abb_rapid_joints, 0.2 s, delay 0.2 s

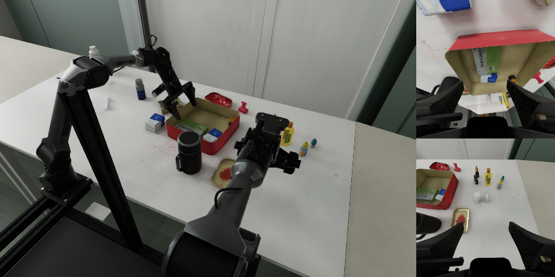R joints 1 47 -36 0 45 0, 228 -296 195, 64 0 -76, 0 -100 0, 97. L joints -18 123 -105 -29 71 -89, 423 80 113, -1 -45 -89, 98 -16 8, 93. Camera -285 -358 703, 67 32 -67, 43 -90 0
T_ROB_R: MoveAbsJ [1.2,46.5,-36.4,-0.2,44.8,0.4], vmax, fine, tool0;
T_ROB_R: g_MoveTo 96.6;
T_ROB_L: MoveAbsJ [-17.7,123.0,-104.6,-29.4,70.9,-88.6], vmax, fine, tool0;
T_ROB_L: g_MoveTo 93.1;

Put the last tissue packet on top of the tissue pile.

T_ROB_R: g_MoveTo 96.4;
T_ROB_L: MoveAbsJ [-26.2,135.2,-122.8,-32.8,72.8,-93.7], vmax, fine, tool0;
T_ROB_L: g_MoveTo 93.7;
